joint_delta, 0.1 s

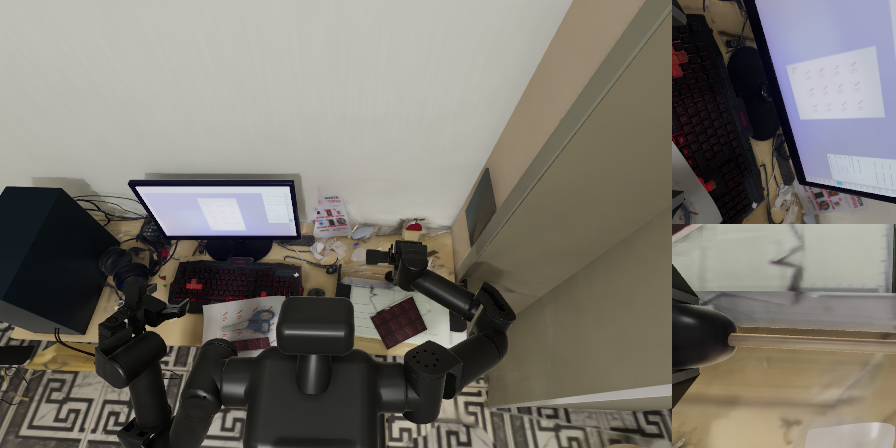R joints -52 -54 72 -112 17 59 80, 421 -252 56, 0 1 -100, 100 -5 -1, 46. L joints 28 22 67 -155 -1 74 -86, 255 435 279, 76 -29 -58, -37 -93 -2, 107. Camera -103 -48 1281, 52 2 -85, 4 -100 0

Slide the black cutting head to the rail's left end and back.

R518446477504475449480495
